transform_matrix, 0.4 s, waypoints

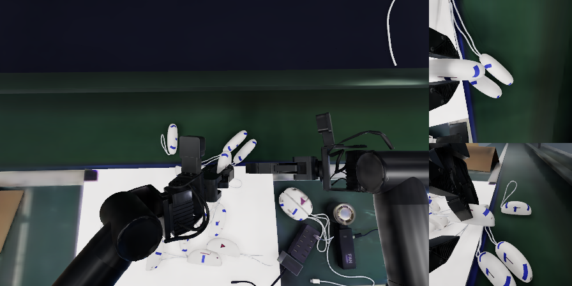R 224 -99 120, 6 84 -54, 7 -54 -84, 57. L 228 -22 78, 36 -40 -84, -16 -92 37, 31. Camera 165 19 752, 20 -3 -98, -2 -100 2
right matrix: 0.996 0.074 0.058 0.224 -0.009 -0.538 0.843 -0.099 0.094 -0.840 -0.535 0.120; gripper: 0.057
left matrix: 0.918 -0.161 0.362 0.228 -0.002 -0.916 -0.402 -0.022 0.396 0.368 -0.841 0.078; gripper: 0.031

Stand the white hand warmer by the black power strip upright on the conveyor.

right matrix: 0.818 0.575 0.010 0.128 0.404 -0.586 0.703 -0.071 0.410 -0.571 -0.711 0.102; gripper: 0.058
left matrix: 0.907 -0.003 0.421 0.289 0.004 -1.000 -0.017 0.016 0.421 0.017 -0.907 0.071; gripper: 0.020
